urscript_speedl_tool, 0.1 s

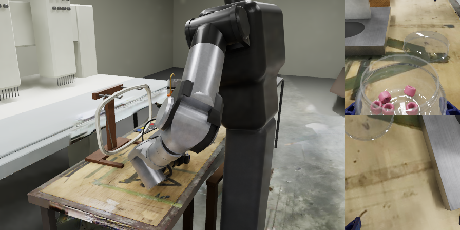R 131 449 1263, -36 87 -34, -81 -10 58, 88. L 21 479 1048, 35 21 91, 93 0 -36, 72. Camera 497, 0 30 95, 100 0 0

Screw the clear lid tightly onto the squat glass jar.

speedl(in_tool([0.091, -0.040, 0.029, 0.22, -0.42, 0.51]), a=5) # right
rq_move(38) # right
speedl(in_tool([0.000, 0.000, 0.000, 0.00, 0.00, 0.00]), a=5) # left
rq_move(177) # left
